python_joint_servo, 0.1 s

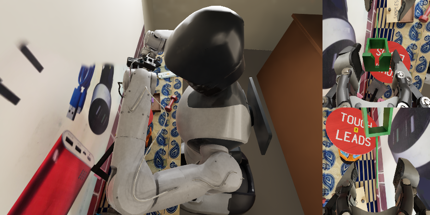R joints 49 4 -23 -122 -14 -57 28, 351 -207 424, 31 80 -52, 91 -8 41, 66. L joints -33 -68 -9 -106 -11 4 -64, 340 -117 479, 29 -56 -78, -96 -14 -25, 48. Camera 168 380 1055, 5 -57 -82, -100 -9 0
right.servo_j([0.848, 0.067, -0.407, -2.124, -0.239, -0.990, 0.495])
right.gripper.move(0.066)
left.servo_j([-0.583, -1.195, -0.162, -1.855, -0.191, 0.070, -1.111])
left.gripper.move(0.048)

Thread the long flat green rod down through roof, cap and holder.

right.servo_j([0.849, 0.081, -0.361, -2.125, -0.157, -1.000, 0.586])
left.servo_j([-0.602, -1.197, -0.145, -1.851, -0.062, -0.206, -1.092])
left.gripper.move(0.004)
